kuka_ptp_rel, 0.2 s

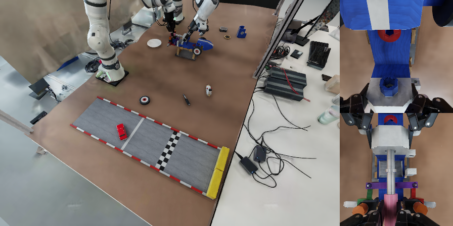R joints 35 16 36 -122 -35 132 88, 237 -2 165, 27 -5 -96, 10 -99 8, 22. L joints -33 38 -18 -87 -13 105 -48, 354 9 151, -49 -5 -87, 9 -100 1, 65. Camera 846 -1128 869, -28 48 -83, 87 49 -2

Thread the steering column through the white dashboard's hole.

R: PTP_REL {A1 0.02, A2 0.20, A3 -0.35, A4 0.28, A5 -0.67, A6 -0.03, A7 0.10}
R: GRIP(0.3)
L: GRIP(25.6)
